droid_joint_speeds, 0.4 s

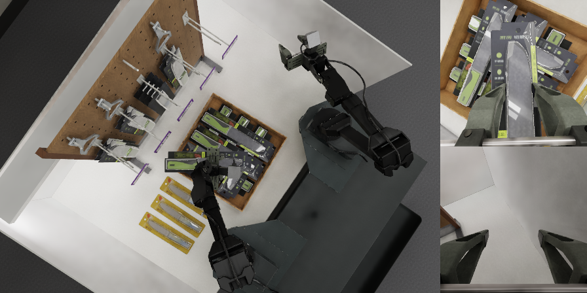R joints -29 -37 60 3 10 3, 288 -433 272, 75 -35 -56, -48 -87 -9, 68. L joints -32 6 30 -26 56 132, 244 52 158, -20 -32 -93, -54 83 -17, 38. Camera 251 54 1436, 3 -4 -100, -82 -57 0

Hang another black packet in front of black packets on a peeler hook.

[0.00, 0.00, 0.00, 0.00, 0.00, 0.00, 0.00, -0.06, -0.30, 0.23, -0.10, -0.51, -0.47, 1.00]
